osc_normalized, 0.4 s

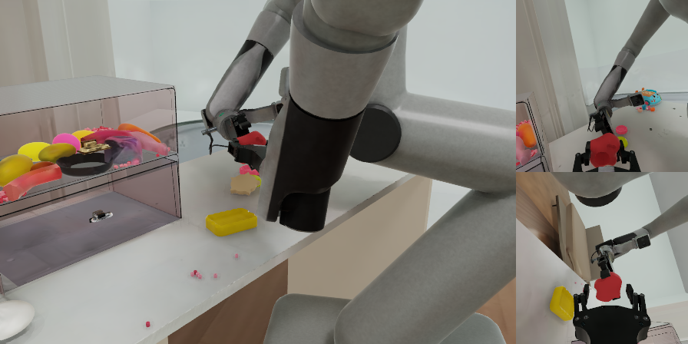R 203 72 135, -49 87 2, 23 11 97, 69. L 192 104 141, 50 -87 0, -86 -49 -14, 51. Camera -4 907 380, 21 -92 -33, -97 -22 0

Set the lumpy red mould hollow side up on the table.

[0.048, -0.108, -0.051, -0.247, 0.120, -0.184, -1.00, -0.069, 0.070, -0.061, 0.202, -0.139, -0.225, -0.16]
